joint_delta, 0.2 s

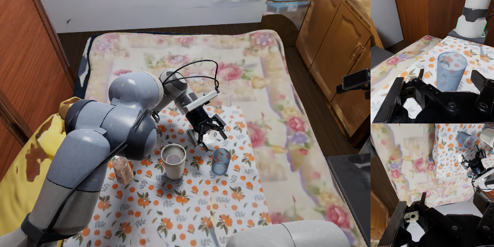R joints 2 -49 -40 -133 -2 109 -26, 326 -494 458, 46 25 -85, 2 96 29, 88. L joints -27 58 2 -71 -53 81 -40, 435 -200 101, -79 -48 -37, -52 85 0, 88. Camera -127 -25 958, 62 -6 -78, -10 -100 0

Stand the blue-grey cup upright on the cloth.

L501457503466510481498499
